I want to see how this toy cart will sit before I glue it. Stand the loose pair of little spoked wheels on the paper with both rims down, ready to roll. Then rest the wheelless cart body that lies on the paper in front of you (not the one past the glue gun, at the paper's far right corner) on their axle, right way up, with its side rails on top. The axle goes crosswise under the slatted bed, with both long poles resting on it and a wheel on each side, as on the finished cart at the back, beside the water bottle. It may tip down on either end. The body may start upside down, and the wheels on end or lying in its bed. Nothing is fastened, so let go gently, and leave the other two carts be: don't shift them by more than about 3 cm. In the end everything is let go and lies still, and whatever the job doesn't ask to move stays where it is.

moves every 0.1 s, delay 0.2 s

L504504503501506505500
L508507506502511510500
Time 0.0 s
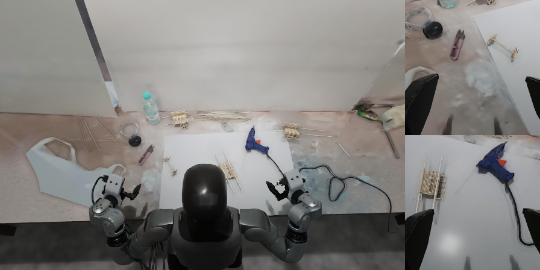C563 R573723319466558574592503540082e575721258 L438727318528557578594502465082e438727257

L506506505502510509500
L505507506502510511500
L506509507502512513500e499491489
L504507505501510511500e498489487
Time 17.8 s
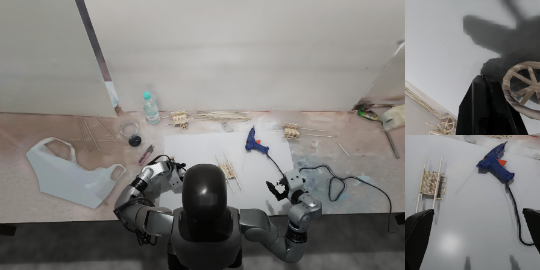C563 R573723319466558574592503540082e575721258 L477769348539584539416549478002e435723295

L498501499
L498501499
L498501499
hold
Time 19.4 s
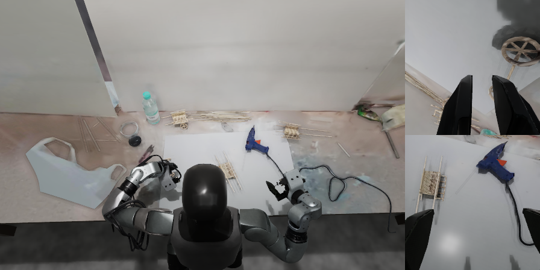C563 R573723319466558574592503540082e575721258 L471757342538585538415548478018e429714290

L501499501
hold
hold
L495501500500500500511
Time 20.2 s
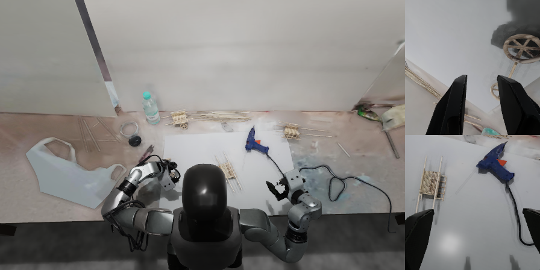C563 R573723319466558574592503540082e575721258 L470757343540583538416550479028e428714289

L484507501500499501508
L485507501
L487506501
L492508502
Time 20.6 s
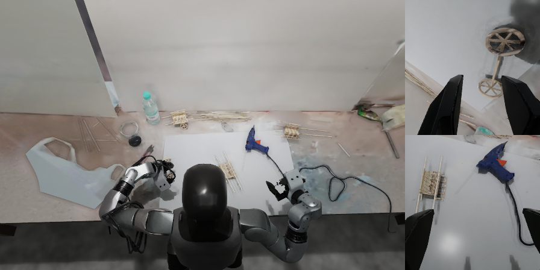C563 R573723319466558574592503540082e575721258 L466758343540583538416550478035e427712288

L495509503
L498509503
L499509502
L500508502
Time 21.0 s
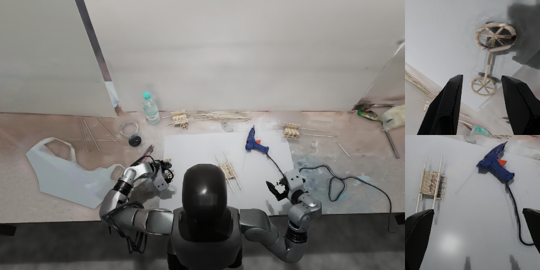C563 R573723319466558574592503540082e575721258 L464760343540583539416550478035e427713288

L499508502
L499506501
L499505501499500502495
L500505502500501501495
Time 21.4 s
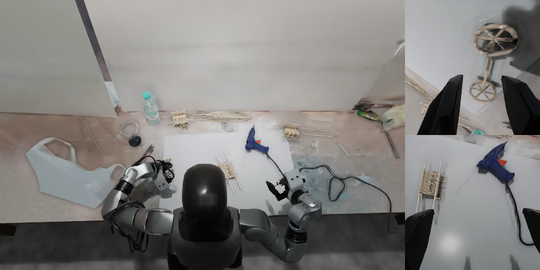C563 R573723319466558574592503540082e575721258 L464762344540583538416550478035e428714289

L499505502
L498506501
L499505501
L500505501
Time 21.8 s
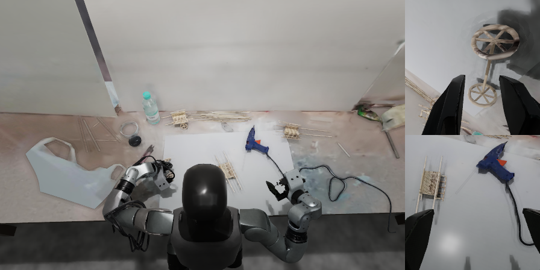C563 R573723319466558574592503540082e575721258 L465764345540583538416550478031e429715289

L500505501
L500505502
L500505502
L500505502
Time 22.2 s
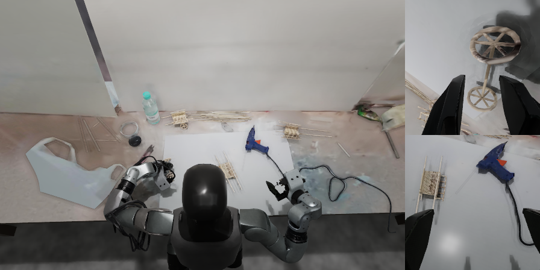C563 R573723319466558574592503540082e575721258 L465765345540583538416550479031e429716290

L500505502
L499504502
L499503501
L499503501500500501492
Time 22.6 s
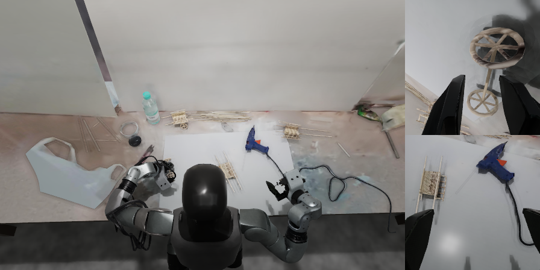C563 R573723319466558574592503540082e575721258 L466766346540583538416550479031e430717290

L499502501500500501492
L499501500500500501484
L498501500500500501485
L499501500500500501488
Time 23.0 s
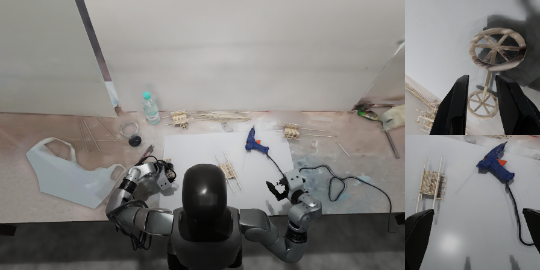C563 R573723319466558574592503540082e575721258 L466767346540583538416550478021e430718290

L499501500500500501492
L499500500500500501494
hold
hold
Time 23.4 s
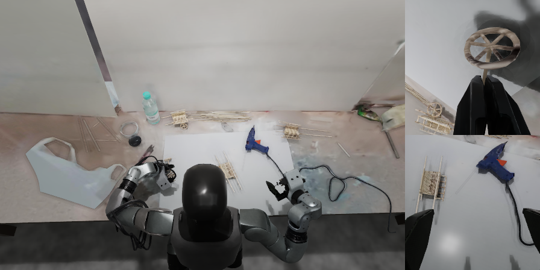C563 R573723319466558574592503540082e575721258 L466767346540584538416550478002e430718291

hold
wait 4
L505498501
L509496502
L513494503
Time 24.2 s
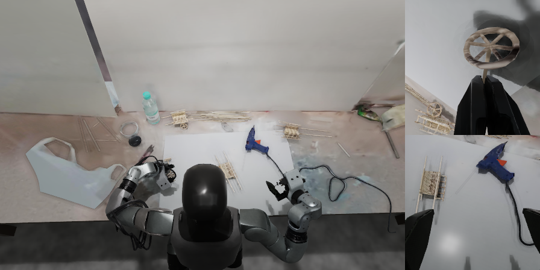C563 R573723319466558574592503540082e575721258 L465767346539584538415549478002e430718291

L514494502
L514496502
L513498502
L514499502
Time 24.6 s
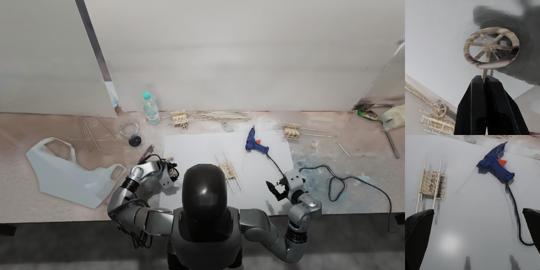C563 R573723319466558574592503540082e575721258 L468765347537584538415547479002e431719292

L512500501
L512499501
L510499501
L510499502
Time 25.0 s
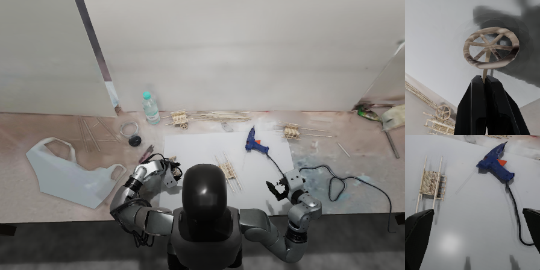C563 R573723319466558574592503540082e575721258 L472766348538584538415548478002e433720293

L509499501
L509499501
L508499501
L507499501
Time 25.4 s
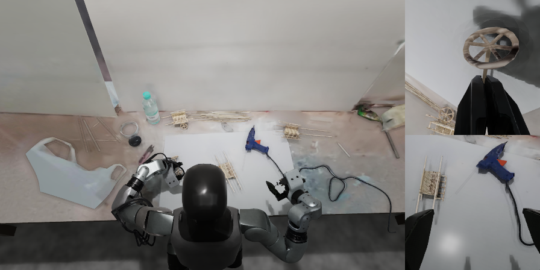C563 R573723319466558574592503540082e575721258 L474765348538584538415548478002e434721294

L506500501
L506501501
L506501502
L505501502
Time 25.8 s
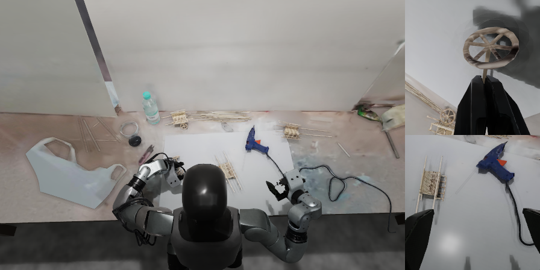C563 R573723319466558574592503540082e575721258 L475766348538584538415548478002e434722295

L505502502
L505502502
L505502502
L505502501
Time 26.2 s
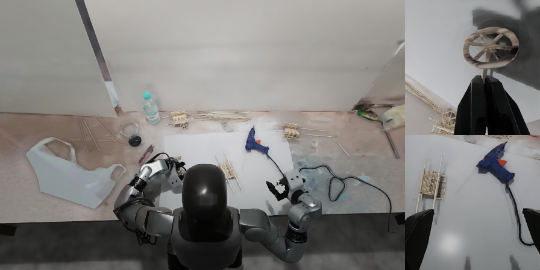C563 R573723319466558574592503540082e575721258 L477766349539584538415549478002e435722295

L505502501
L505501501
L504501501
L503501501
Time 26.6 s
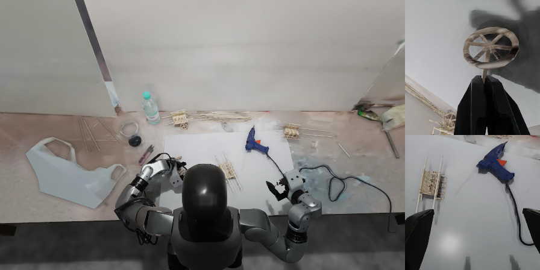C563 R573723319466558574592503540082e575721258 L478767349538584538415548478002e436723296

L502501500
L502501500
L502501500
hold
hold
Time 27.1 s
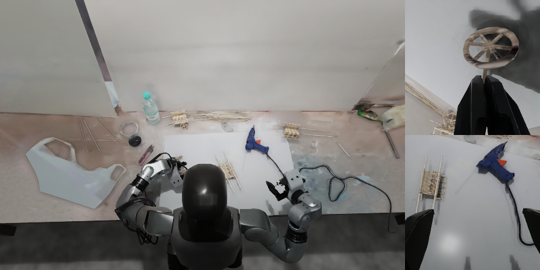C563 R573723319466558574592503540082e575721258 L478767349539584538415549478002e436723296

hold
hold
L501500499499500500517
L501500499499500500517
L500500500500500500512
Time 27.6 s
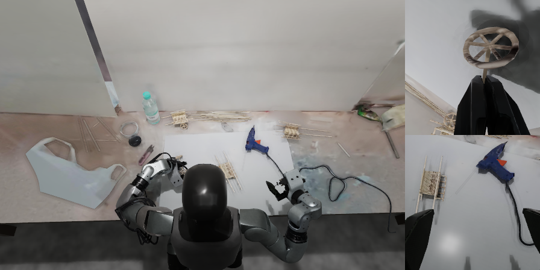C563 R573723319466558574592503540082e575721258 L478767349539584538416549478004e436724296

L500498501
L500498501
L500498501
hold
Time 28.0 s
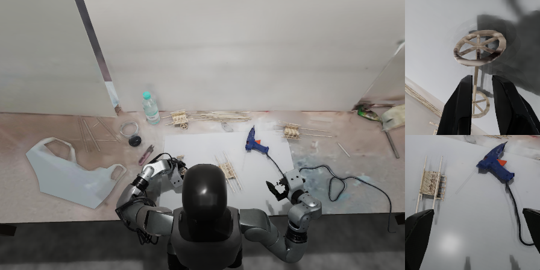C563 R573723319466558574592503540082e575721258 L479767349539584537415549478018e436724296

L494487495
L488474489
L487465484
L490462483
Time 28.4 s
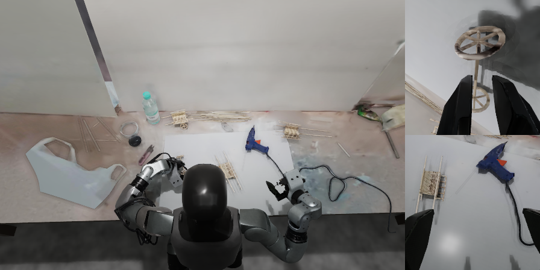C563 R573723319466558574592503540082e575721258 L477765348538584538415548478018e435722295

L495475489
L501487495
L502497499
L501499499
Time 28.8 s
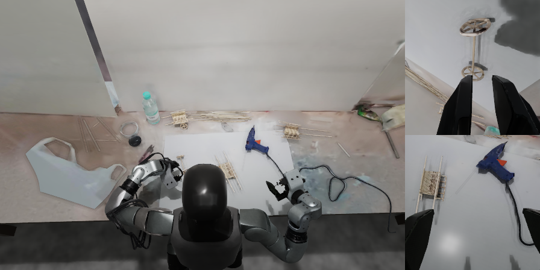C563 R573723319466558574592503540082e575721258 L473755344538584539415548479018e430716291

hold
hold
hold
hold
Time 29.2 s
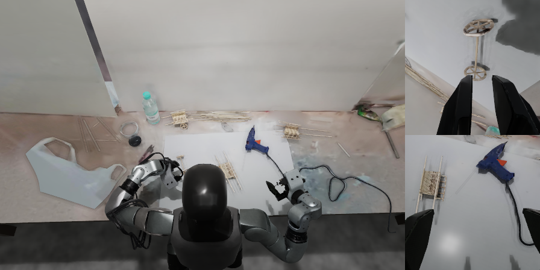C563 R573723319466558574592503540082e575721258 L473754344539584538415549479018e430716291

hold
R496504501 L502497503502501496506
R491508502 L505494505504503492506
R488511502 L506491507505504489500
R491508501 L503494506503503492500
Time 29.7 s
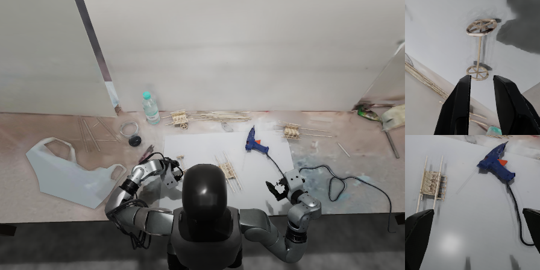C563 R572724320465558574591503540082e574722258 L474753344541582539417552480021e430716291

R491508502e496499492 L503494506504503492507
R490510502500501500500e496499491 L505493507505503491507
R484511501 L506490509506503489500
R489507502 L503495506504502493500
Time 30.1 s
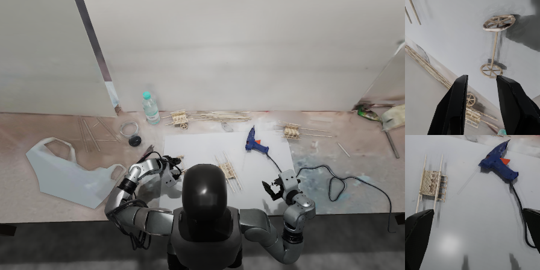C563 R569727320467558574592503539082e572723257 L476751346553575541423562486028e430716291

R490508501 L503494506504503493506
R489510501500499501500 L504493507505504491506
R487512502 L505491508506504489500
R490508501 L503494506505503492500
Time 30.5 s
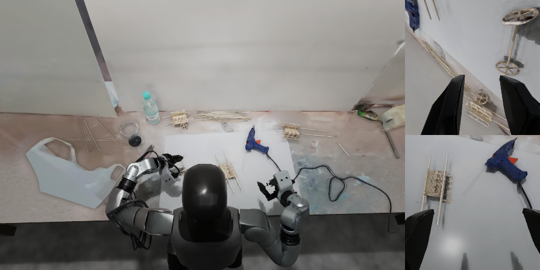C563 R565730321466558574592504539082e570724255 L478749348562566542430571492033e430717291

R489508501499499500495 L504493506505503493506
R486509501500499500495 L505492508505503491506
R484510502 L506490509506504489500
R486506502 L503494506504503493500
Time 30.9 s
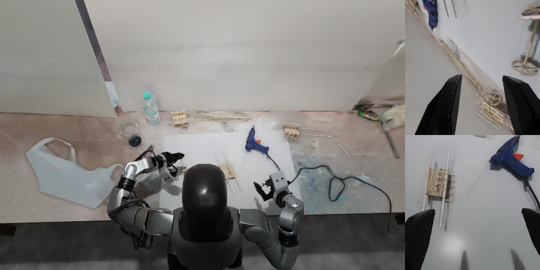C563 R563734321467558574592505538079e569724252 L480746350571556543438579499039e431718292

R487506503 L503494506504503493506
R486508502500498501500 L505492507505503491506
R484510502 L505491508506504489500
R488507501 L503494505504503493500
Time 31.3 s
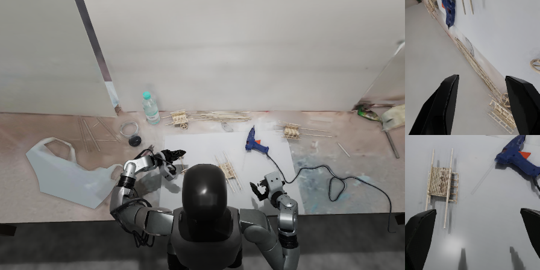C563 R560737322466558574592504538077e569721249 L482743353578545543448585505044e432720293

R488507500 L503494505504503493506
R487508501 L505492506505503491506
R484511501501499501500 L507490508506504489500
R487507501 L504494506504503493500
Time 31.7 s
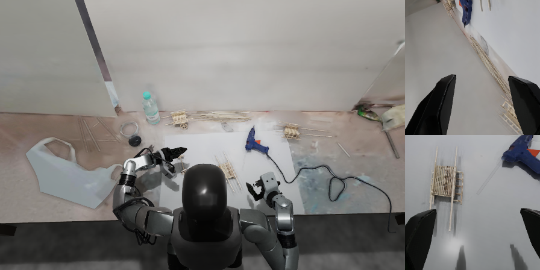C563 R556740323466558574592505539077e569721248 L484741355584533542458590511050e434721295

R489507501 L503495505504503493507
R489508501 L505493505504504491507
R486511502e500498499 L507492507505504490500
R489507501e503496499 L505495505504503493500
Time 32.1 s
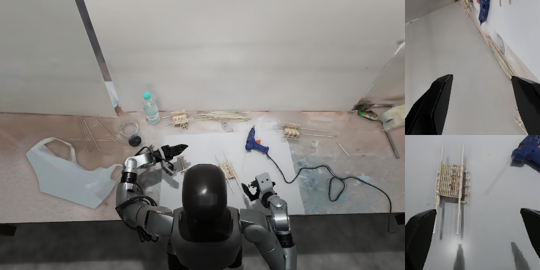C563 R552743323465558574592506539077e568721247 L486737357589521541470594518056e436722298

R489508501500500501495 L504497504503503494506
R489508501500500502495 L505495504504504492506
R488509501 L506494505504504492500
R490508501 L506496504503504493500
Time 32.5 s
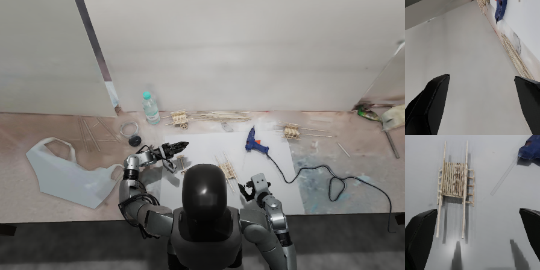C563 R549746324465558574592506539074e568720247 L488735360592509539481595524062e438722301

R490507501e503499501 L505495504504503493506
R490506501e504498502 L505496504503503494506
R490505501 L505496504503503494500
R490505501 L504496504503503495500
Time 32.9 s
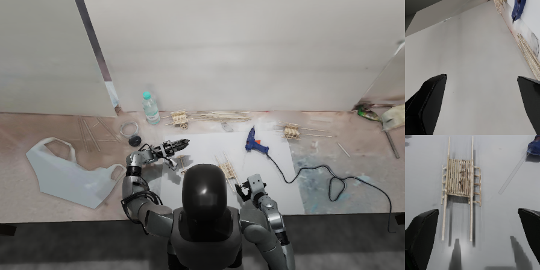C563 R546750324465558574592506539073e568721247 L490732361593497536492595529067e441722304

R492504501 L504497503503503496500
R493503501 L504498503503502496500
R493502501 L504498502502502497500
R494502501501500501500e504497502 L504498502502502498506
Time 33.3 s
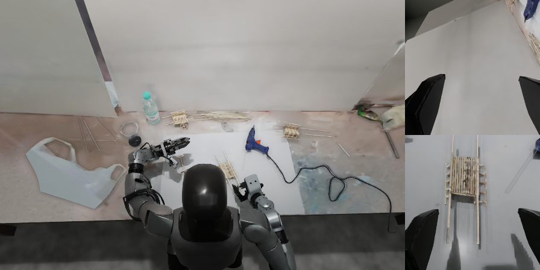C563 R544752324464558573592507539073e568721248 L491731363594489533499595532069e443721307

R494502501e505496502 L504497502502502498506
R493501501 L504498501502502498500
R492501500 L503498501502502498500
R493501500 L504498502502502498500
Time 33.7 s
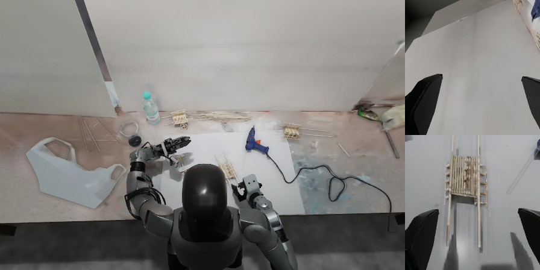C563 R543753325465558574592505539073e569721249 L492730364594485532504594534074e444721309

R494501500 L504498502502502498500
R494501501 L504498501501502498500
R495501501e504498503 L504497501502502498500
R494501501e505498503 L504497501502503498500
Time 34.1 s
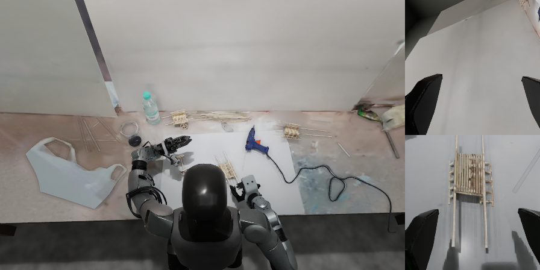C563 R542754325464558573592507539073e569721249 L492729364593481531508593536074e446720310

R493501500500500502500 L504498502502502498500
R492500500 L503498502502502498500
R493500500 L504498501501502498500
R494501500 L504499501
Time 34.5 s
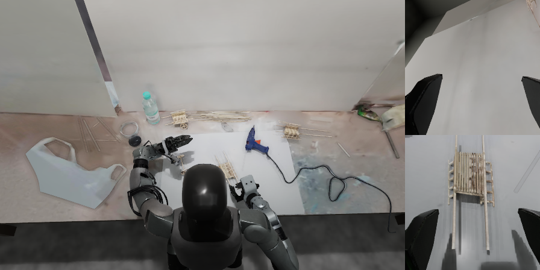C563 R541755325465558573592506539073e570721250 L493728365593476529512592537074e447720312

R495500500 L503499500
R496499500e503498501 L503499500
R497498500e503498501 L503499499
R496498500 L503499499
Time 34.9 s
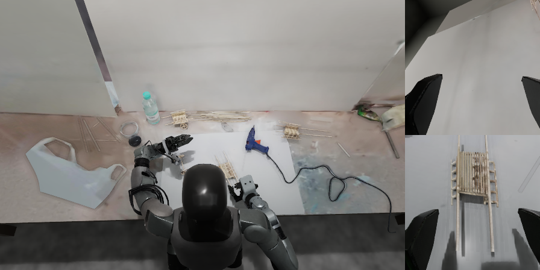C563 R540756325465559573592507539073e570721250 L493728366592475529514592537074e448719312

R496498500 L502499499
R497498500 L502499500
R498498500
R498498500
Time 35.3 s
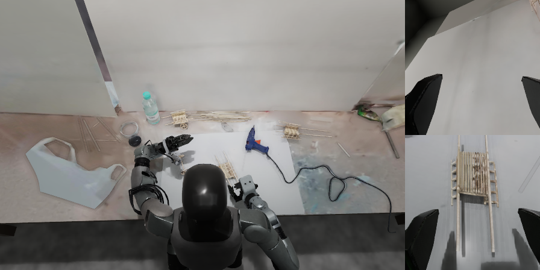C563 R540756325465558573592507539073e571721250 L493727366593475528513592538074e448719313

R499498500
hold
hold
hold
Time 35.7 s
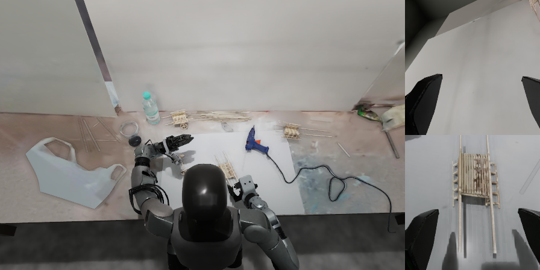C563 R539756325464558573592508539073e571721251 L494727366593475527513592538074e448719313

hold
R499504502500500500493
R498507503500500500493
R498510503
R500511503
R500510503
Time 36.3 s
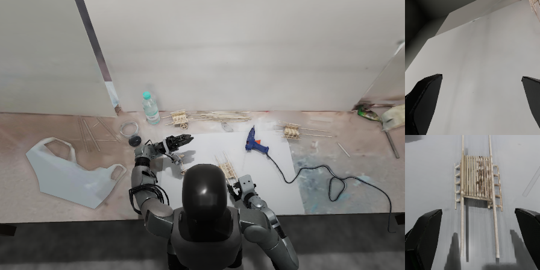C563 R538756326463557573592508539067e571721251 L494727366593475527513592538074e448719313

R499510503
R499508502
R499507502
R500507501
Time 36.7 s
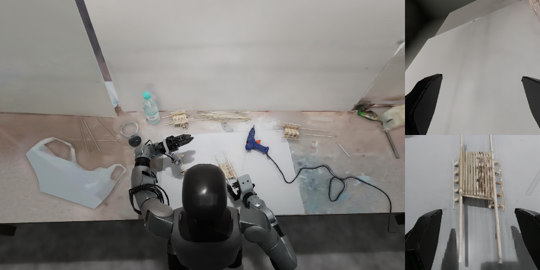C563 R538759327463557573592508539066e570723252 L494727366593475527513592538074e448719313

R500507501e502500503
R500506501e503500503
R499506502
R499506501
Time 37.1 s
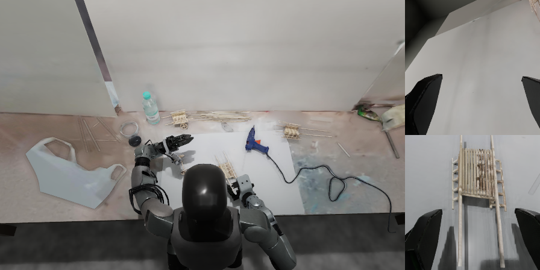C563 R538760327464557573592507539066e570723253 L494727366593475527513592538074e448719313

R499506501
R499506501
R499506502
R500506502
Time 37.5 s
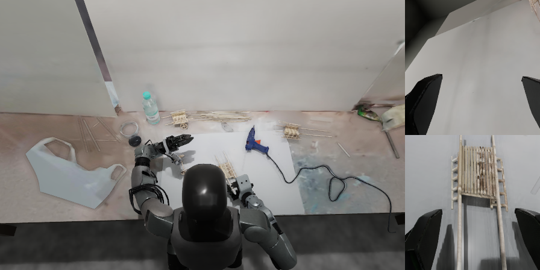C563 R537762328464558573592508539066e570724254 L494727366593475527513592538074e448719313

R500506502
R499506501
R499506501
R500504501500501500493
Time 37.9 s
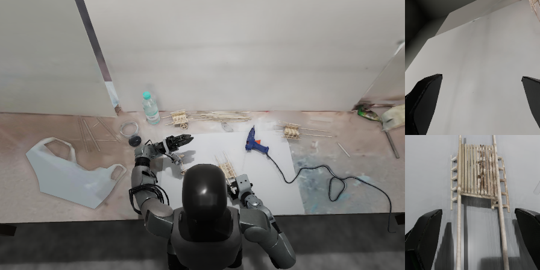C563 R537763329464558573592508539066e570724255 L494727366593475527513592538074e448719313

R500503501500500500493
R500502500500500500486
R501502500500500499486
R500502500500500499486
